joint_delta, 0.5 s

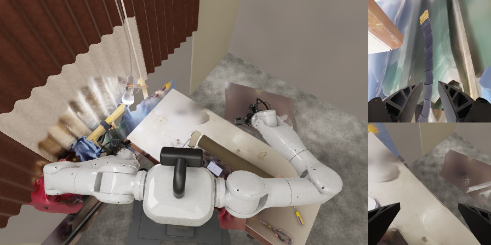R joints -33 -8 19 -110 97 44 -19, 458 -318 213, 52 14 -84, 25 -97 -1, 89. L joints 78 -19 -20 -115 99 35 -75, 323 419 74, 59 57 -57, -69 72 0, 34. Camera -153 -18 1274, 47 3 -88, 8 -100 1

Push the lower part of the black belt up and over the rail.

L496484492547477490541501
